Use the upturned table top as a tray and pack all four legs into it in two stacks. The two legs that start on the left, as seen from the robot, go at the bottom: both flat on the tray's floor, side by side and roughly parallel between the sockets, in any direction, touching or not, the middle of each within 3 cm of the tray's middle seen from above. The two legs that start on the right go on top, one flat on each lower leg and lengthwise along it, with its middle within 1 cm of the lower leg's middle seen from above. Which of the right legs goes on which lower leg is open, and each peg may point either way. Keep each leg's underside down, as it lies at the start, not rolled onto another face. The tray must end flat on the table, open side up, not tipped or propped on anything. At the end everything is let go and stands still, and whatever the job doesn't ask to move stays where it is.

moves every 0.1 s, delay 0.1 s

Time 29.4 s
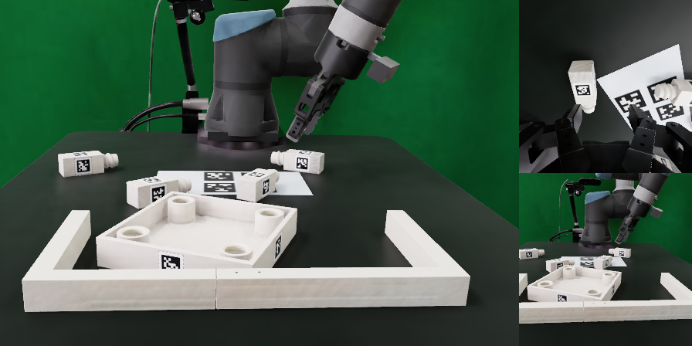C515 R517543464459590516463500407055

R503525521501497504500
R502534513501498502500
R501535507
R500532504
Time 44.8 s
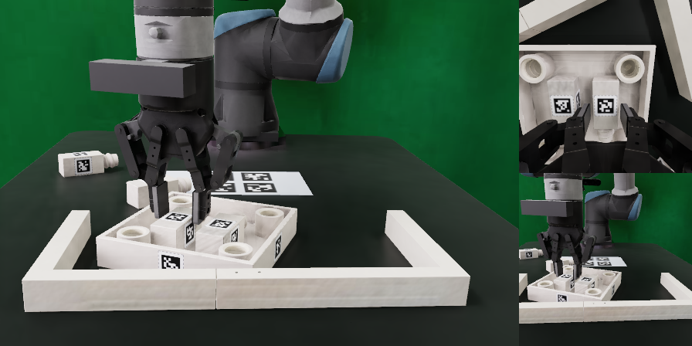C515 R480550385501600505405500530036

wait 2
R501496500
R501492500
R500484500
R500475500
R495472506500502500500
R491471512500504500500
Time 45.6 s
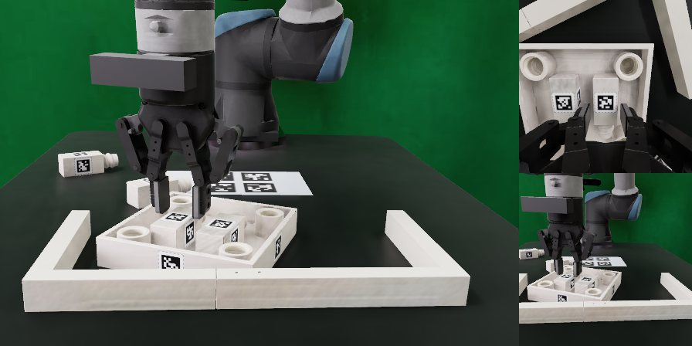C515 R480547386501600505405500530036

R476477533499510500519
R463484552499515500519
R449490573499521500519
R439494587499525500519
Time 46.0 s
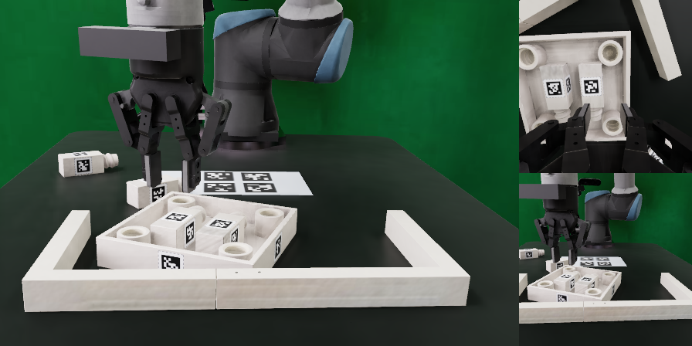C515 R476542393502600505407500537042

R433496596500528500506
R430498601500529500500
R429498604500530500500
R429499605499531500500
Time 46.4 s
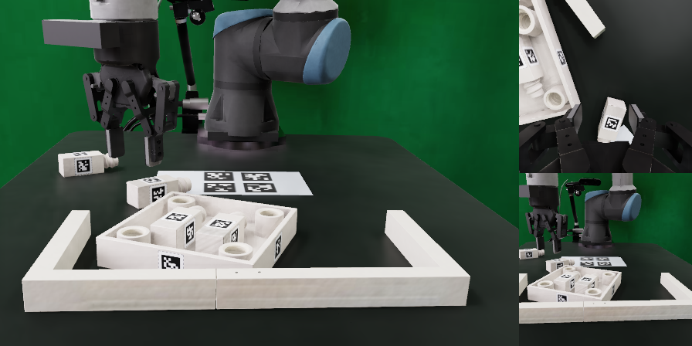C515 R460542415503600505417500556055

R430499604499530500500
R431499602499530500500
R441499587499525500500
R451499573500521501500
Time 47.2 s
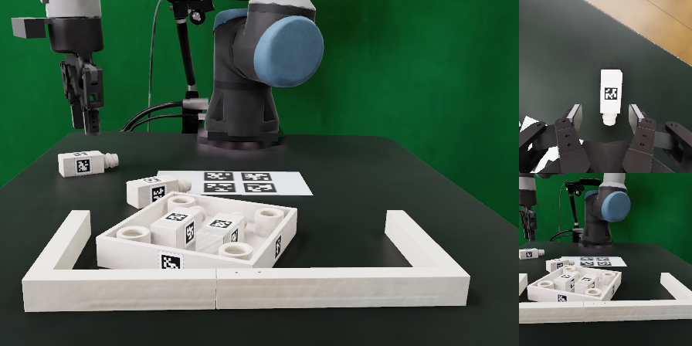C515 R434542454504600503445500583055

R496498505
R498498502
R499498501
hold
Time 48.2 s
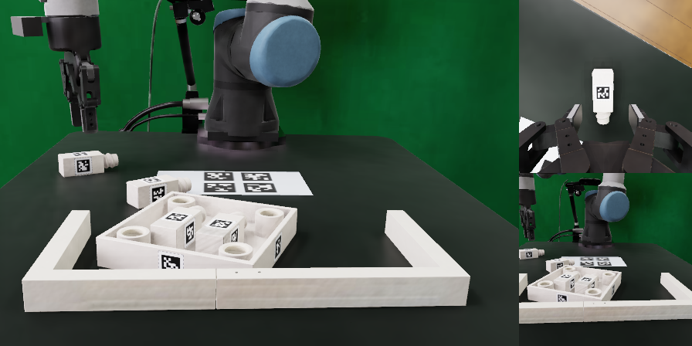C515 R433542456505600503446500584055

R502539497
R502538499
R502534499
R502524500
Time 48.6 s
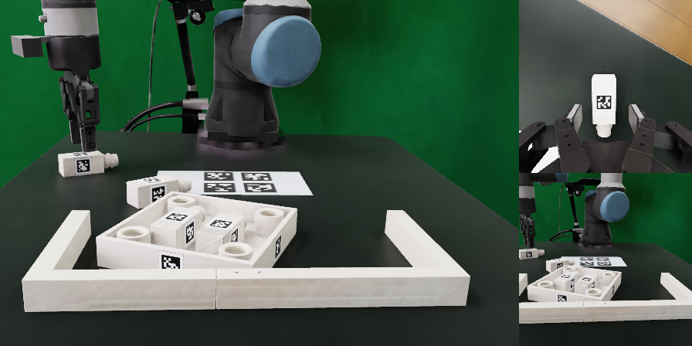C515 R432549455504600503446500584055

R502516500
R502508500500499500460
R502503500500499500460
R502501500500499500460
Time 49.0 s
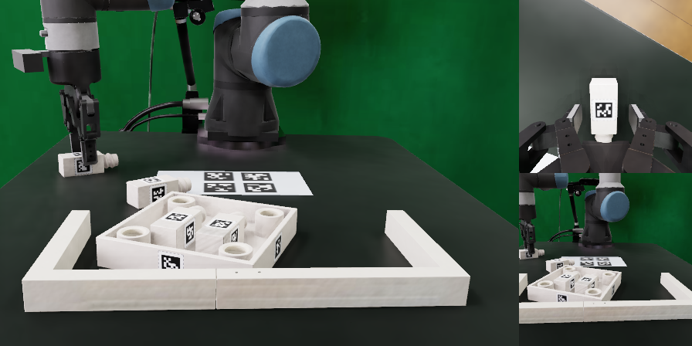C515 R432553455504600503446500584054

R502501500
R502501500500500500460
R502501500500500500472
R502501500500500500472
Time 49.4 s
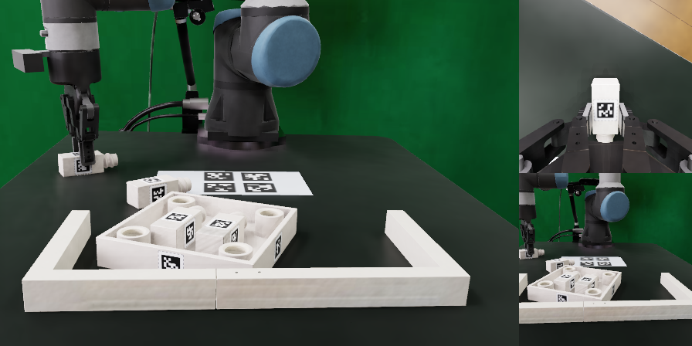C515 R432553455504600502446500584028

R502501500500500500472
R502501500
R502501500
R502496500
R502491500
R502480500
R501470500
R505464494500499500490
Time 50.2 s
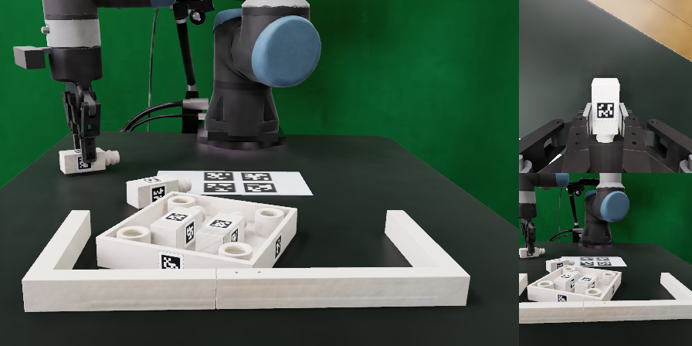C515 R433551455504600503446500584028

R509461488500497500490
R524467469500492500490
R538474452500488500490
R553483434500483500490
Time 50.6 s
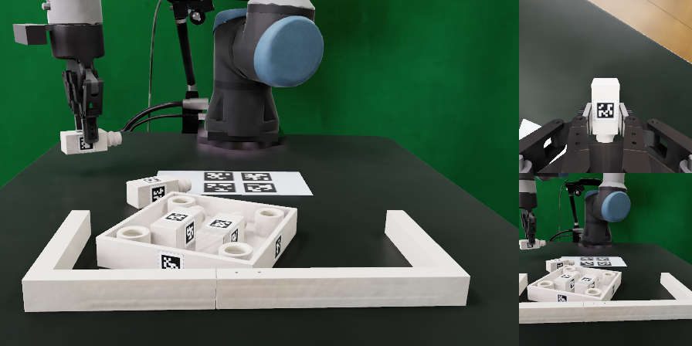C515 R435543452504600503444500583028

R564490422500480500490
R571494414500477500490
R575498409500476500490
R578499407500476500490
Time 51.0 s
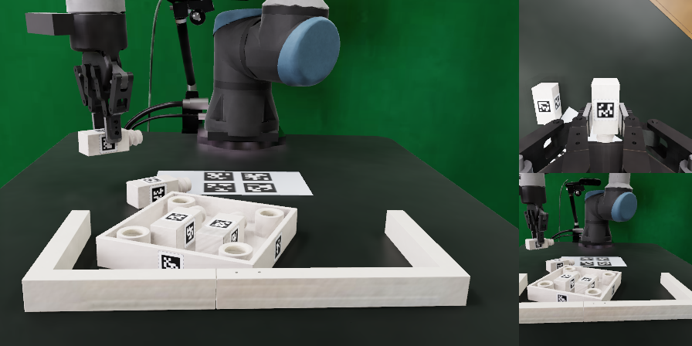C515 R449540434504600503431500573028

R579500406500475500490
R579501406500475500490
R580501406500475500490
R578501408501476500490
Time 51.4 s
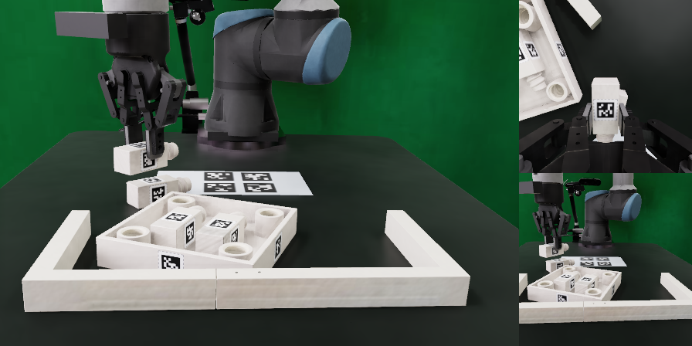C515 R467539412503600504418500557028

R577501409501476500490
R566501423501480500490
R556501436500483500490
R539502456500489500490
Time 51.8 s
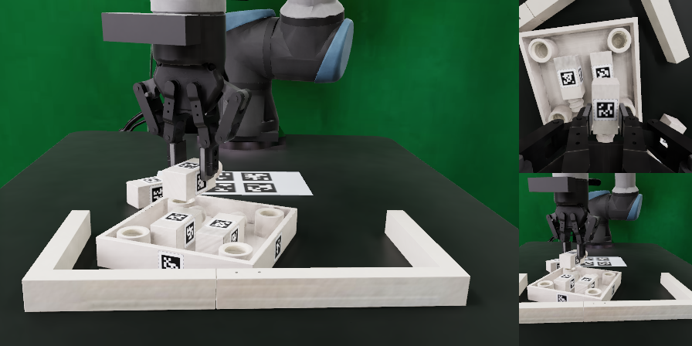C515 R484539390502600505408500540028

R525502472500493500490
R514502484500496500490
R507502492
R503501496
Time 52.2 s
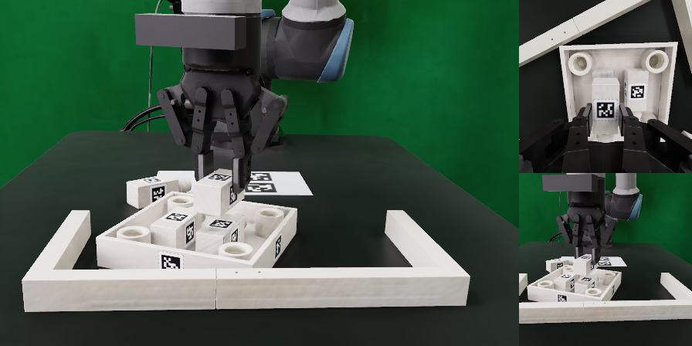C515 R492539382502600504406500533028

R502501498
hold
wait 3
R500503501
R500506503
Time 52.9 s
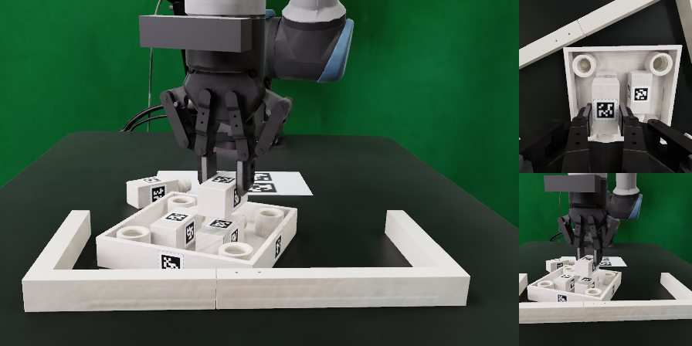C515 R493540381502600505405500532028

R500509503
R500512503
R500512502
R500511501
R499509501
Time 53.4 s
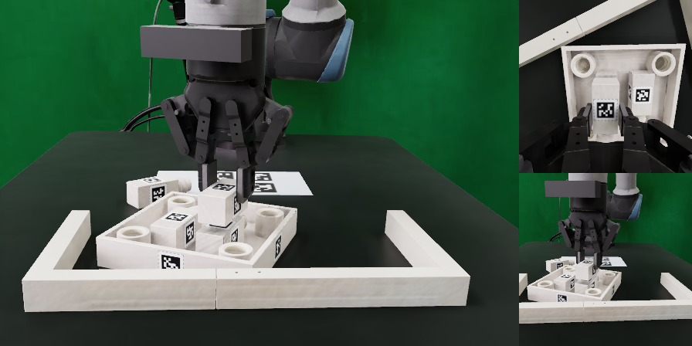C515 R493542382502600505405500532028

R499506500
R499504500
R499503500
R499502500500500500514
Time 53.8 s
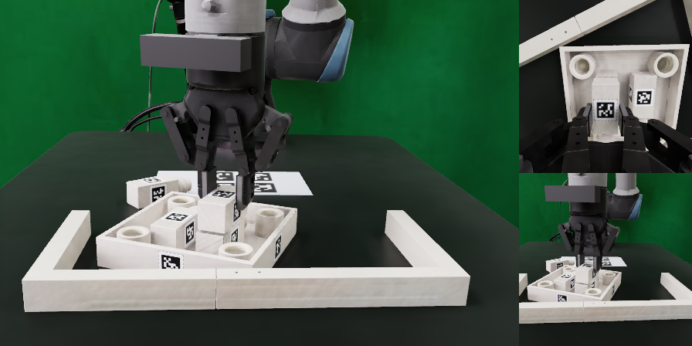C515 R493544381502600505405500532028

R499501500500500500512
R499500500500500500512
R499500500500500500512
R500500500500500500507
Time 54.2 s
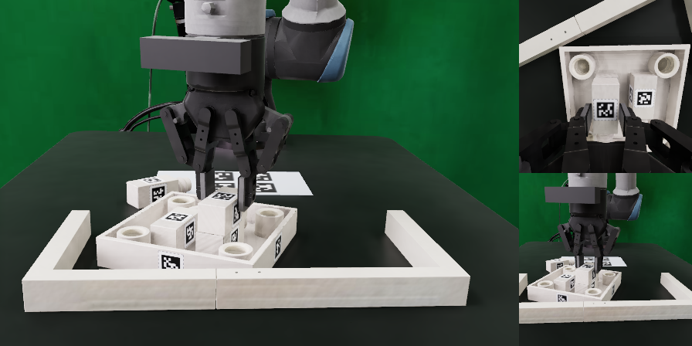C515 R493544381502600505405500532036

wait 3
R500496500
R500492500
R500483500
R499475500
R496472506500502500500
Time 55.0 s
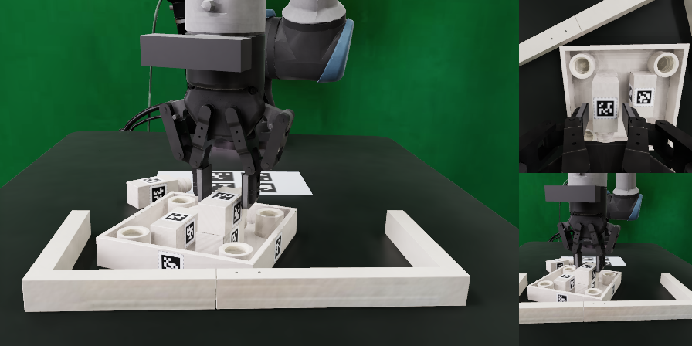C515 R493543382502600505405500532040

R492473512499505500500
R479482531499511501515
R468491549498518501515
R457499569498524502515
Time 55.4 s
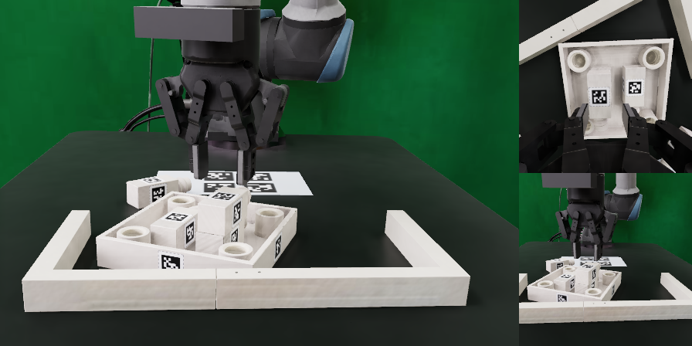C515 R490538385502600505407500536040

R449505583497529502515
R445508590497531502500
R443510594497532502500
R451509582497528502500
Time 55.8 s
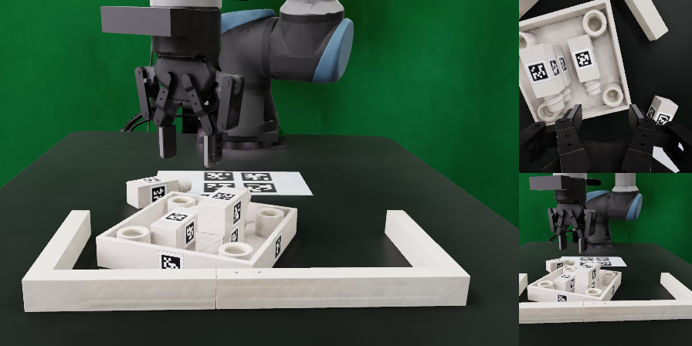C515 R479538403501600503417500555055

R459507569498524502500
R472505548498516501500
R482502530499510501500
R490501517499506501500
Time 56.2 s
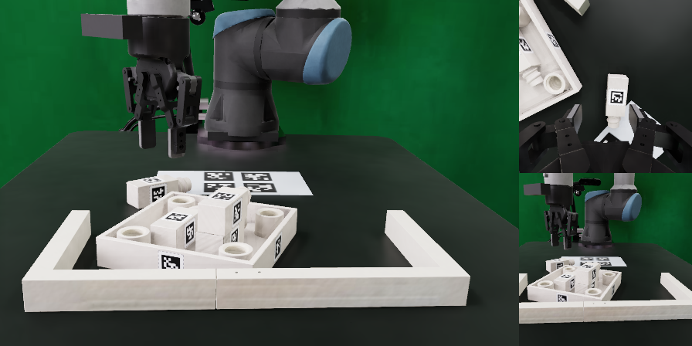C515 R469541420500600501430500571055

R495500508499503500500
R498499504
R499499502
hold
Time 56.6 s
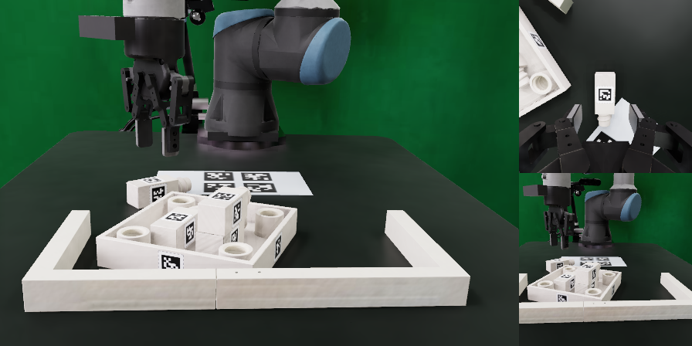C515 R467541423500600500432500574055

hold
hold
R500508499
R501518499500501501500
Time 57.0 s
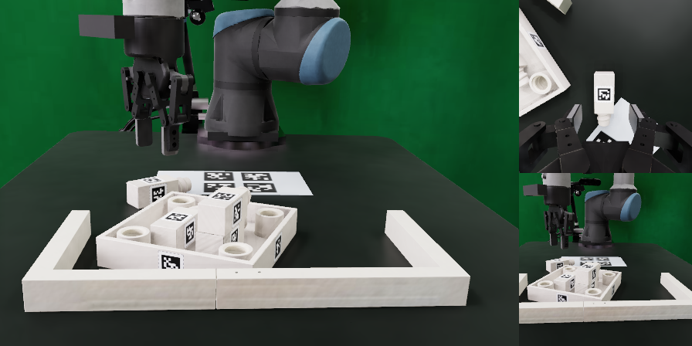C515 R467541424500600500433500574055

R501529499
R501538499
R502537500
R502534500
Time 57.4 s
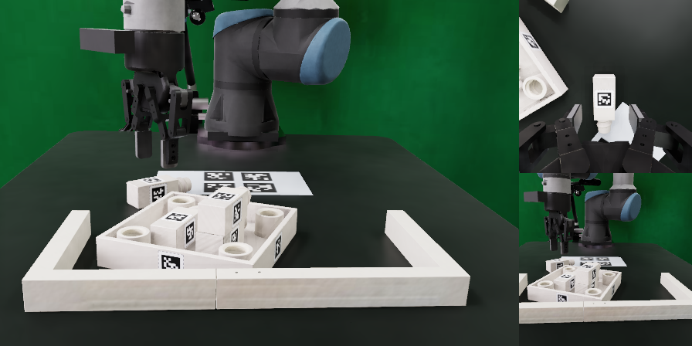C515 R467546423500600499433500574055

R502524500
R501515500
R501507500501499499460
R501502500501499499460
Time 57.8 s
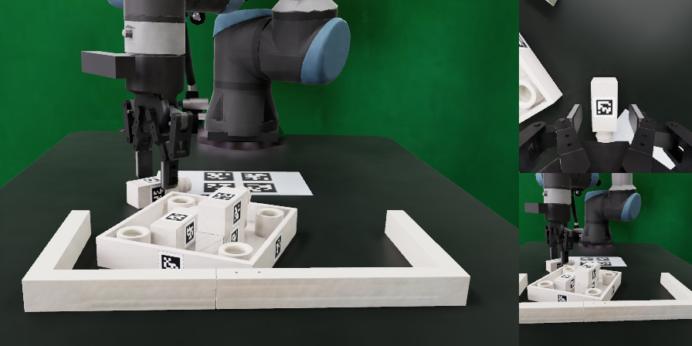C515 R467552423499600499433500575055

R501501500501499499460
hold
R500500499501500500460
R500500499501500500472
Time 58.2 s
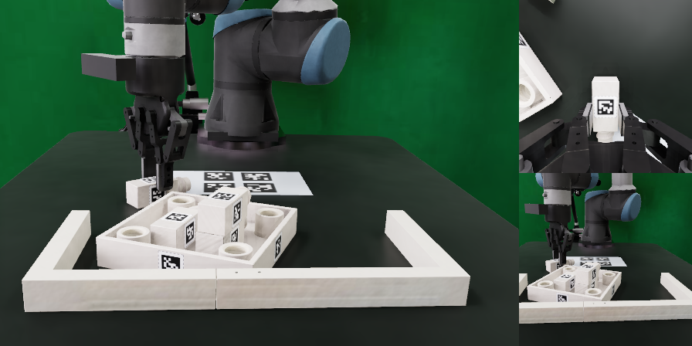C515 R467552423500600500433500574028

R500500499501500500472
R500500499500500500472
hold
R501496500
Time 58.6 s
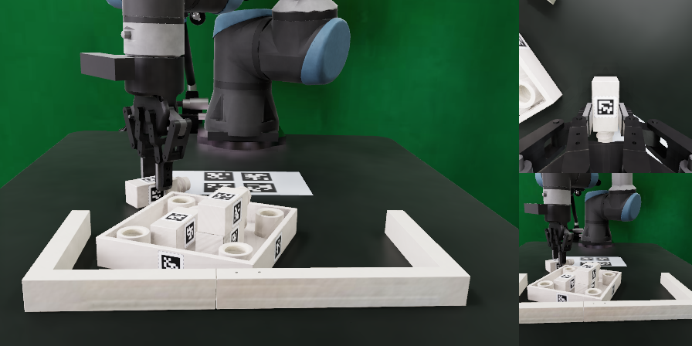C515 R467552423500600500433500574028

R501491500
R501478500
R501466499
R503455492500497500490
R506448484500494500490
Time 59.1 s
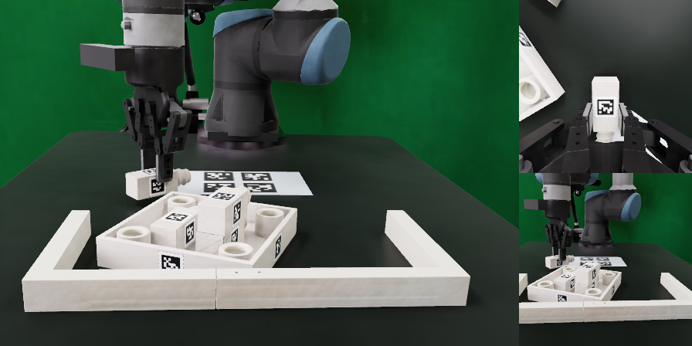C515 R467548423500600500433500574028

R515451460500484500490
R523455437500474500490
R531467415499465500490
R536478400499459500490
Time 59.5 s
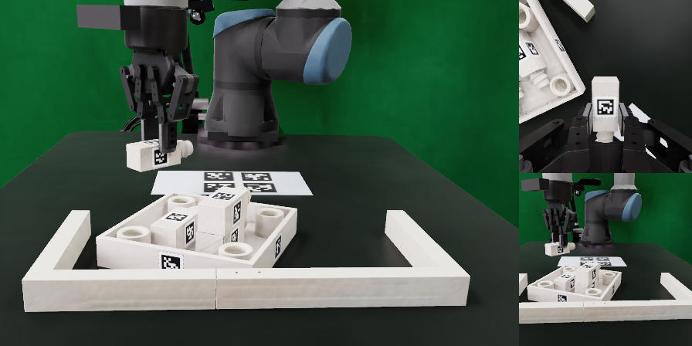C515 R469537415500600501425500566028

R535488407499462500490
R531495418500466500490
R523498443500476500490
R515500463500485500490
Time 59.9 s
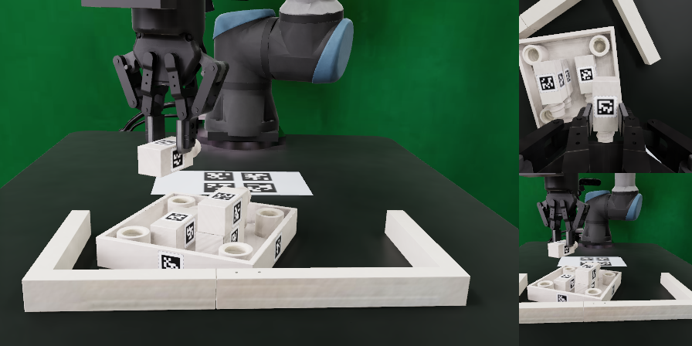C515 R477533393500600500408500540028

R509500480500492500490
R505501490500496500490
R502501496
hold
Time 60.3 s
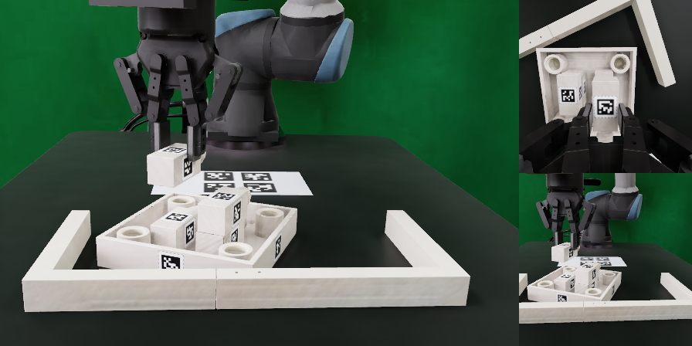C515 R480533386500600500405500531028

hold
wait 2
R500507502
R501514503
R501522504
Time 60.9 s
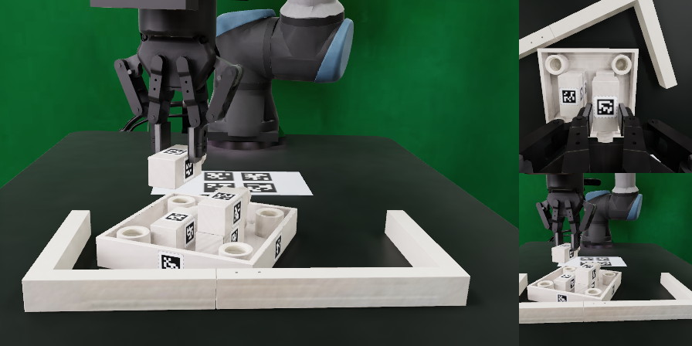C515 R480533386500600500405500530028

R501528504
R500527502
R500525501
R500519500
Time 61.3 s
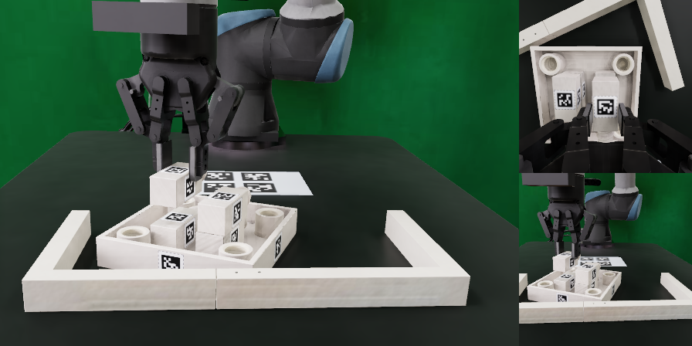C515 R480539386500600500405500530028

R499514500
R499509500
R500506500
R500504501500500500514
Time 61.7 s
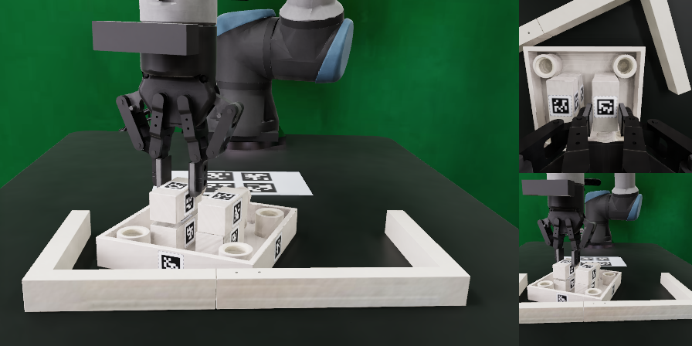C515 R480542386500600500405500530028

R500503501500500500512
R500502501500500500512
R500502501500500500512
R500501501500500500507
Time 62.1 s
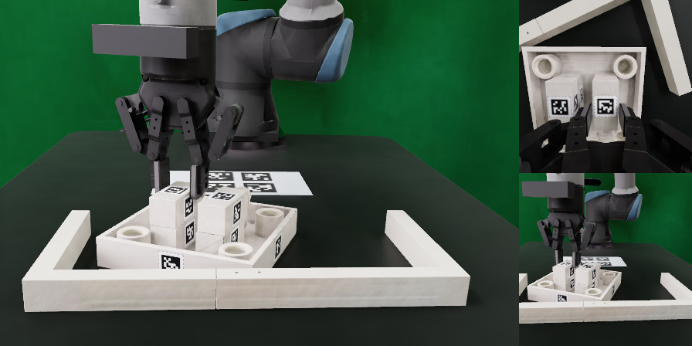C515 R480543386500600500405500530036

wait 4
R499493500
R499487500
R499473500
R499459499
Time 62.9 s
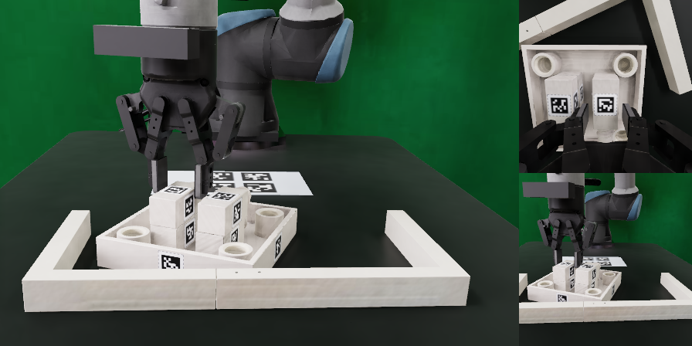C515 R480542386500600500405500530040

R499444499500500500540
R499432499500501500540
R499434499500501500540
R499438499499501500540
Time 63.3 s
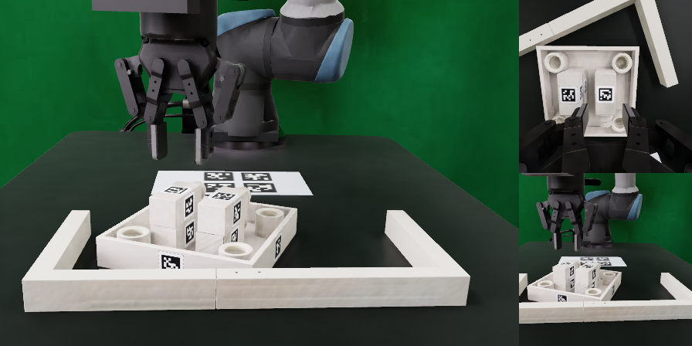C515 R480531386500600501405500530047

R499455499499500501531
R499469499499500501517
R499481499499500501505
R499489499499500500505
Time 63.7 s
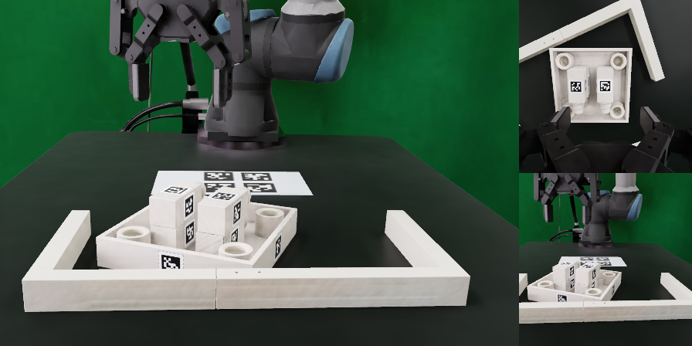C515 R480520386500600501405500530082

R500493499
R500494499
R500495499
R500497499
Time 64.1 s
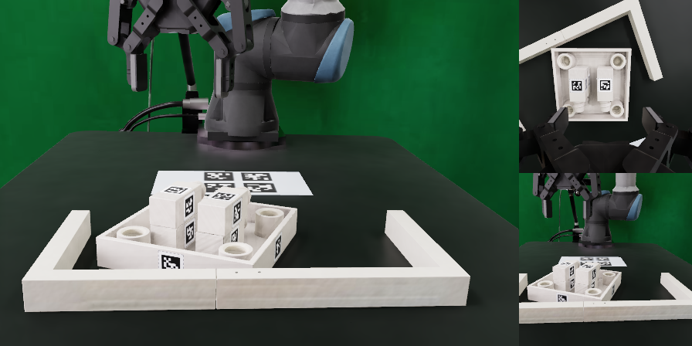C515 R480519386500600500405500530084

hold
hold
hold
hold
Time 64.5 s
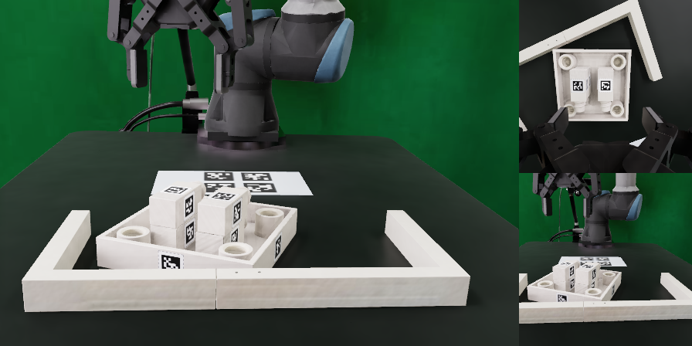C515 R480518386500600500405500530084

hold
hold
hold
hold
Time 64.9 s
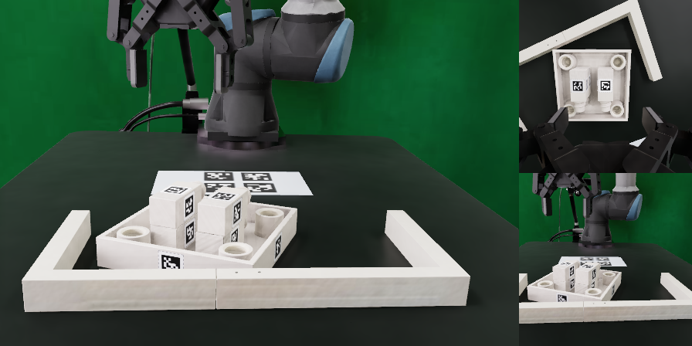C515 R480518386500600500405500530084

hold
hold
hold
hold
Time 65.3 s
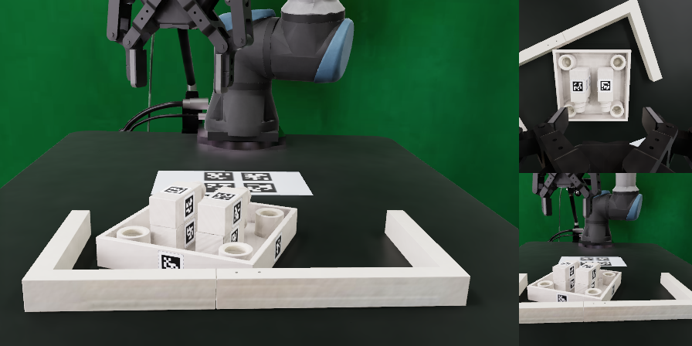C515 R480518386500600499405500530084

hold
hold
hold
hold
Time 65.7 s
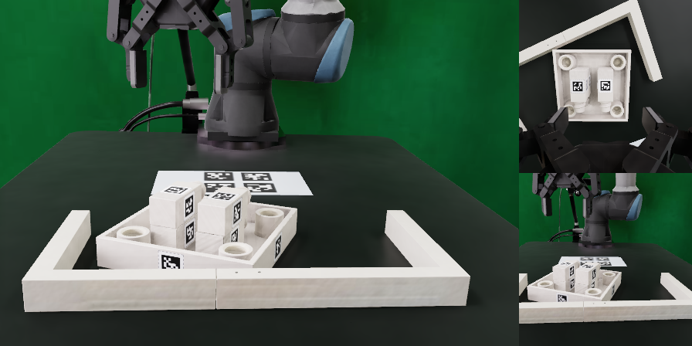C515 R480518386500600500405500530084

done
